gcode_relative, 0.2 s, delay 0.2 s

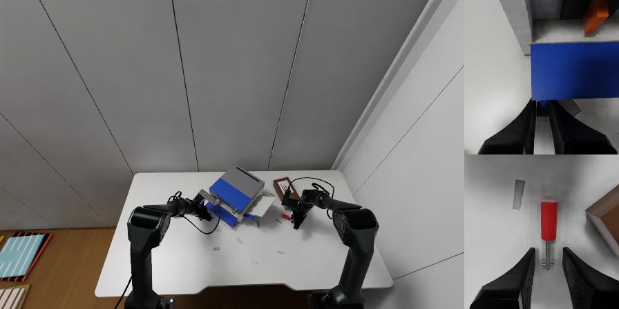R 360 -272 25, 4 8 -100, 91 -42 0, 30. L 414 162 24, 39 -33 -86, -64 -77 0, 13. Camera -84 59 985, 67 -3 -74, -3 -100 2

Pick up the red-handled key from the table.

T1 G91 G1 X0.2 Y-0.5 Z-3.9 A0.0 B0.0 C0.0 S29.8
T2 G91 G1 X0.0 Y0.0 Z0.0 A0.0 B0.0 C0.0 S0.0
